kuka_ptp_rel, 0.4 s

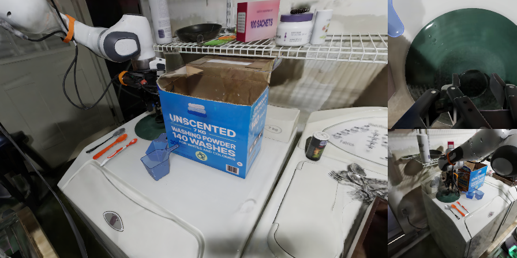R joints -123 -30 125 -105 29 121 -10, 622 101 90, 1 1 -100, -2 100 1, 40. Camera 189 -485 453, 63 55 -55, 62 -78 -8

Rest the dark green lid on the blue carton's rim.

PTP_REL {A1 0.25, A2 -0.52, A3 -0.37, A4 0.36, A5 0.35, A6 -0.30, A7 -0.40}
GRIP(39.8)
